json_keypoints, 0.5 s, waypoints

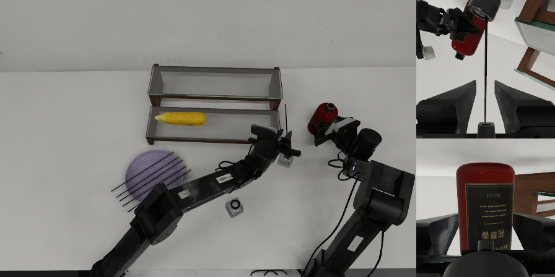R 509 -399 66, 89 41 -19, -42 91 0, 69. L 413 -240 142, 74 -63 -22, 51 75 -42, 25. Camera -10 -7 906, 47 1 -88, -1 -100 -2
{"right": {"points": [402.0, -448.2, 88.8, 527.7, -439.5, 66.0, 490.3, -358.3, 65.8]}, "left": {"points": [323.4, -164.3, 168.7, 424.0, -223.2, 132.8, 401.3, -256.6, 151.5]}}

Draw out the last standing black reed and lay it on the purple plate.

{"right": {"points": [402.8, -448.8, 88.3, 519.8, -421.0, 65.4, 499.4, -377.1, 65.4]}, "left": {"points": [330.6, -167.6, 168.8, 423.8, -236.5, 136.0, 413.5, -251.5, 144.3]}}
